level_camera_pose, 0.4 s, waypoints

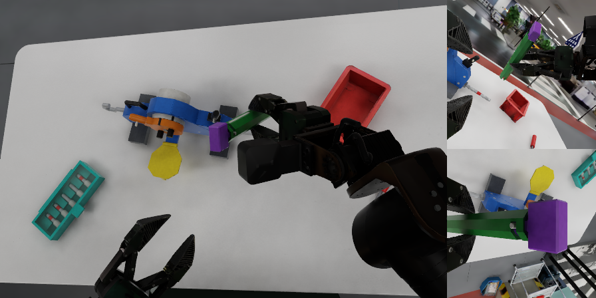R -78 667 224, -58 67 46, 5 -54 84, 27. L -210 676 42, 59 19 78, 48 70 -53, 59. Camera 862, -19 95 24, 98 20 0
R480667306442567546505446584027 L448669260559519578548570447059

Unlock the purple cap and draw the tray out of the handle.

R479669297476570567476429566000 L449668262560518578547571448060
